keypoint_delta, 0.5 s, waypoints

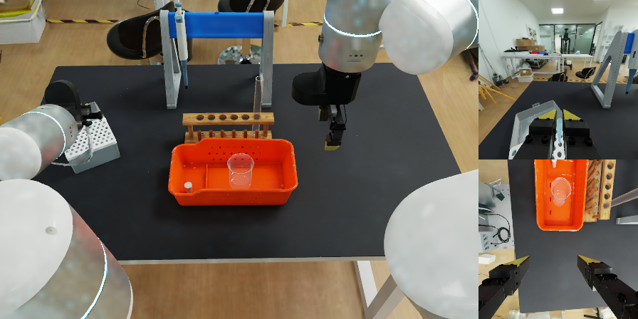R 187 638 603, 1 100 0, -2 0 100, 83. L -385 712 750, -3 51 86, 100 0 4, 8. Camera 854, 0 77 64, 100 0 0

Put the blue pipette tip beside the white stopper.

R500500500500500495500500504 L587432499491567443506567442
